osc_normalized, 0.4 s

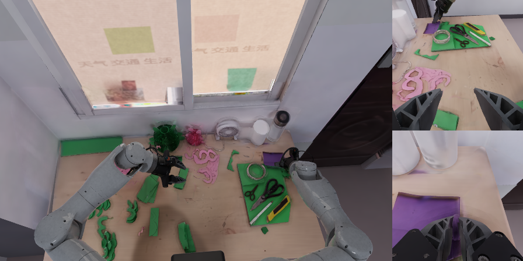R 525 -459 15, 62 -3 -78, -6 -100 0, 9. L 418 34 197, -4 -71 -71, -100 5 0, 44. Camera 20 5 1246, 50 -3 -87, -6 -100 0

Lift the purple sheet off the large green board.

[-0.004, -0.004, -0.004, 0.002, 0.004, -0.001, 1.00, 0.000, 0.000, 0.000, 0.000, 0.000, 0.000, -0.12]
